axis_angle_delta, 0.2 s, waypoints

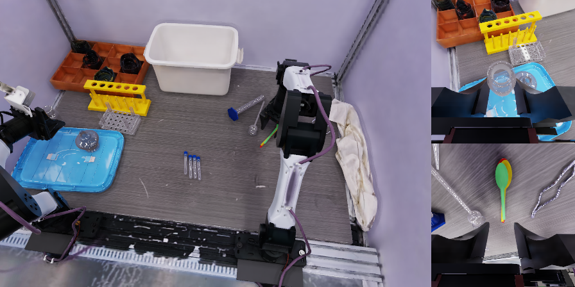R 397 -292 51, 0 0 -100, -55 -83 0, 50. L 271 397 156, 90 -27 -34, -29 -96 0, 45. Camera -171 -168 828, 53 7 -85, 13 -99 0

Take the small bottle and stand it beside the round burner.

right position: 0.0 0.0 0.0; gripper: 5.0
left position: -0.1 1.6 -2.4; rotation: -0.31 -0.90 0.29 2.0; gripper: 0.0
